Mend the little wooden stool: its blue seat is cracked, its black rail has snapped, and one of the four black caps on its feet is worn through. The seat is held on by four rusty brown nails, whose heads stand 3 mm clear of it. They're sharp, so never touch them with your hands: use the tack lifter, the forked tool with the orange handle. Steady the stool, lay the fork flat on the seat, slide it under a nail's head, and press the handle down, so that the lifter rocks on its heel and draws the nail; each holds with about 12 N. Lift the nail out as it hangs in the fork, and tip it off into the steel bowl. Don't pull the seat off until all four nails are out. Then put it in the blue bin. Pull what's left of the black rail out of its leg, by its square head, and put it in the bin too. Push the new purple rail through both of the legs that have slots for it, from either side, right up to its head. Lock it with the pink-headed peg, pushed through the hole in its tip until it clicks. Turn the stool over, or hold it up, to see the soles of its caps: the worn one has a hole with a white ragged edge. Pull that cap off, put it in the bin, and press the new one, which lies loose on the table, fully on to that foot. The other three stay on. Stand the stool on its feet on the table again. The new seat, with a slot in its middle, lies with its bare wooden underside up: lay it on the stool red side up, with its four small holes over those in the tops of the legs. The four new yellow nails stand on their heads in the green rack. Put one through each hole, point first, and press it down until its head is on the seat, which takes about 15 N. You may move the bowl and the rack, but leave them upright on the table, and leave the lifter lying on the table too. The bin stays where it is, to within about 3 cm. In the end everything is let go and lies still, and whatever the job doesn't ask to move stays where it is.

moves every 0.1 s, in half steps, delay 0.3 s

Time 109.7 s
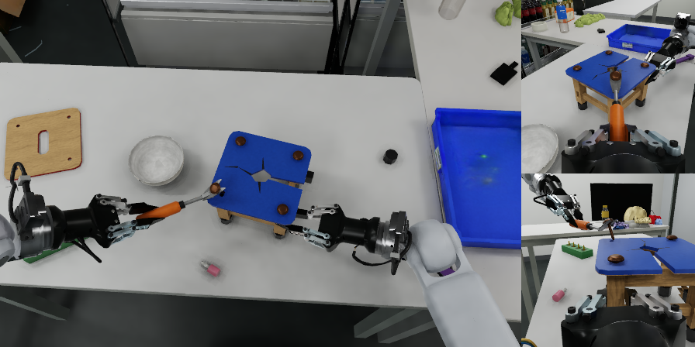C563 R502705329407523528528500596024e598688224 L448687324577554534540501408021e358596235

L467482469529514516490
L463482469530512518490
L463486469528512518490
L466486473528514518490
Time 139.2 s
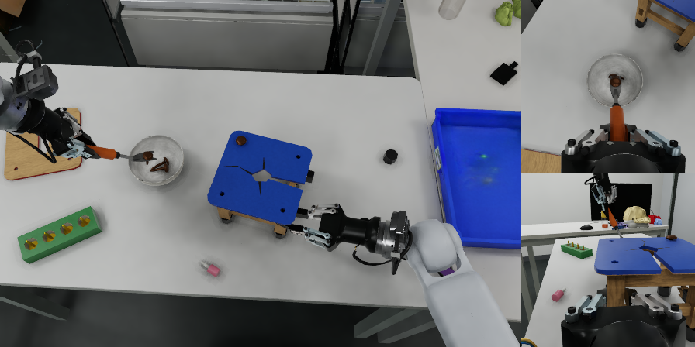C563 R502705329407523528529500596024e598688224 L412688357528595514535503406021e372593263

R496502496 L503500508498500506490
R496502496 L488498497502496496490
R496502496 L487490491503494490490
R496502496 L493476485507492481490
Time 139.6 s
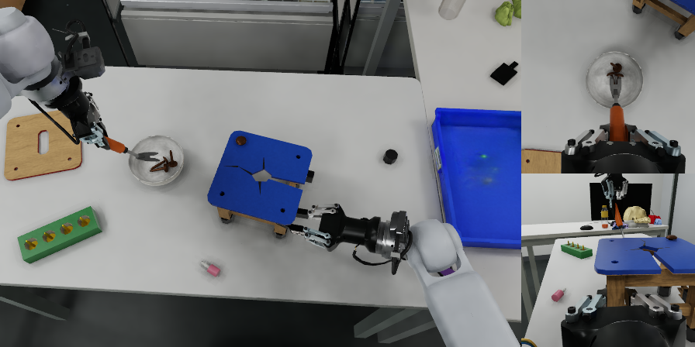C563 R502705329407523528529500596024e598688224 L417686361508600504528501404021e386586276

R496502496 L501466482510490475490e449496442
R496502496 L530472479512488475490e455498445
R496502496 L558484475510490479490
R496502496 L554494476505496486490
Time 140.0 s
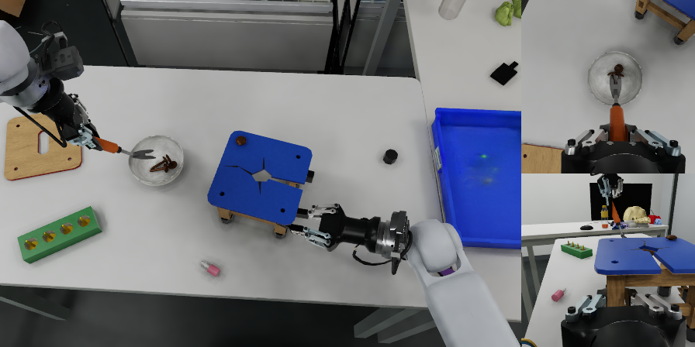C563 R502705329407523528529500596024e598688224 L415683359518598508534502406021e380587270

R496502496 L557492481505496488490
R496502496 L567490485507494485490e486500481
R496502496 L571490480507496485490e491496485
R496502496 L564492479507494487490
